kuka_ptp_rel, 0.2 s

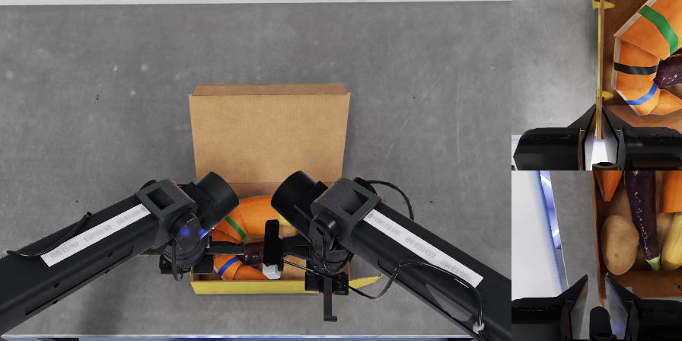R joints 46 92 73 -73 -2 -43, 186 -108 105, -5 -1 -100, 100 -5 -5, 19. L joints -44 94 68 -63 -1 -46, 206 100 69, 0 0 -100, 3 -100 0, 5. Camera -15 -15 848, 46 2 -89, 2 -100 -1

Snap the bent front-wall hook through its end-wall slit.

R: PTP_REL {A1 -2.04, A2 -0.32, A3 0.54, A4 -1.70, A5 -0.48, A6 5.63}
R: GRIP(20.3)
L: GRIP(0.0)
